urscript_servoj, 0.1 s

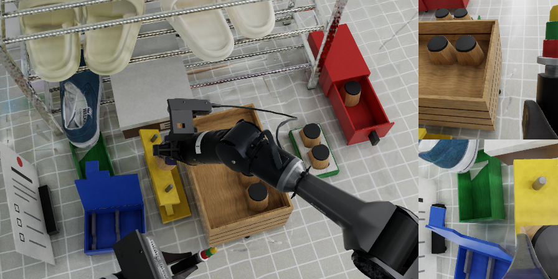R joints 39 114 -101 11 43 37, 402 69 185, 43 48 -76, 8 -86 -50, 38. L joints -16 54 -39 -61 58 94, 173 84 231, 25 -82 -52, -97 -20 -15, 16. Camera 19 79 997, 43 -10 -90, -22 -98 0
servoj([0.6798, 1.9870, -1.7663, 0.1844, 0.7461, 0.6443]) # right
rq_move(158) # right
servoj([-0.2870, 0.9497, -0.6760, -1.0635, 1.0042, 1.6416]) # left
rq_move(214) # left

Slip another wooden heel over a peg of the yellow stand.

servoj([0.6828, 1.9919, -1.7589, 0.1839, 0.7405, 0.6463]) # right
rq_move(255) # right
rq_move(255) # left
